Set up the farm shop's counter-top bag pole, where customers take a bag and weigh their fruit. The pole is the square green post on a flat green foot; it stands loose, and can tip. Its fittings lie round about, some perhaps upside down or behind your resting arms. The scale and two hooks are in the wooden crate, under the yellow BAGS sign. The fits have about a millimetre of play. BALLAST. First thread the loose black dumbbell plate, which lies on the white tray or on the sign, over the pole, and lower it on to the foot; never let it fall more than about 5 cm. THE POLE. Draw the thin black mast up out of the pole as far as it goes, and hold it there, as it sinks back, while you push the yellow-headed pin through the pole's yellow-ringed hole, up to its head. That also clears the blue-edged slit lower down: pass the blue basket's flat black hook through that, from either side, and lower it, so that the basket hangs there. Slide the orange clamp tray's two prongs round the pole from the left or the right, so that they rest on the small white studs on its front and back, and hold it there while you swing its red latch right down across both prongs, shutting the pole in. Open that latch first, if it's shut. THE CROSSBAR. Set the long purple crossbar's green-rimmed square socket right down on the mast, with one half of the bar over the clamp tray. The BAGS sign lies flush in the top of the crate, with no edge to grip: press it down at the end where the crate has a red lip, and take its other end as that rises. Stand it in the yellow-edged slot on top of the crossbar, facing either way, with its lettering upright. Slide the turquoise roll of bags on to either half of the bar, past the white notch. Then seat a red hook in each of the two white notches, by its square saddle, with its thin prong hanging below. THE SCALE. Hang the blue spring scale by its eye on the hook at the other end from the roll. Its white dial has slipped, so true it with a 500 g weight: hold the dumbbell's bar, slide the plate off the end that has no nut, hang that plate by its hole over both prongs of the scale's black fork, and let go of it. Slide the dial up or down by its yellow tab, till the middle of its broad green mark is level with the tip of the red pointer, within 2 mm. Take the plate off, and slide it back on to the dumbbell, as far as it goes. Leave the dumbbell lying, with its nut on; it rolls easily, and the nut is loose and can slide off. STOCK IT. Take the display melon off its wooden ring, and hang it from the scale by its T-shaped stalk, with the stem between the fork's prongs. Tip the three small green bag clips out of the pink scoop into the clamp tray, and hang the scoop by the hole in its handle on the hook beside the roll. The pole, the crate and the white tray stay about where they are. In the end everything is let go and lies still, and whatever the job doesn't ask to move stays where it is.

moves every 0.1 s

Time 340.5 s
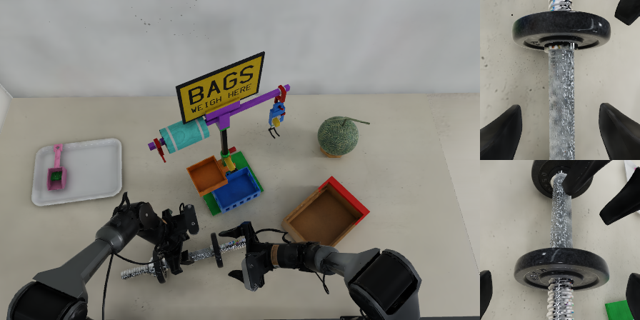C564 R492743300417554512478446581103 L467742302538592489527477406061

L504502501495500498500
L503499501
L502497502
L501497502
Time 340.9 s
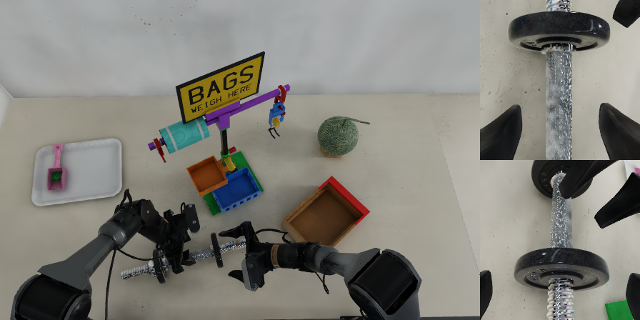C564 R492743300417554512478446581103 L468743302539591486527474407061

L501497502
L501497502
L501498502
hold
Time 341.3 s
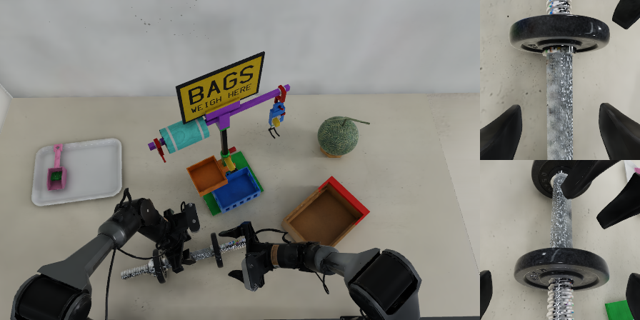C564 R492743300417554512478446581104 L468742303540591486527474407061

hold
hold
hold
R492507504 L505508498
R486513506 L508515497
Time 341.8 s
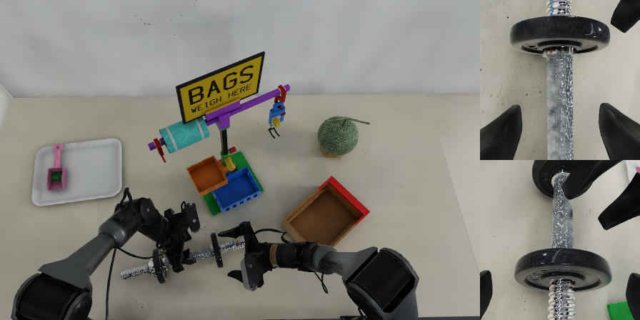C564 R491745301417554512477447582104 L469743303540590485526473407061

R486512507 L508516498
R487509507 L507517497
R488507506 L506515496501500500500
R488506505 L506514496
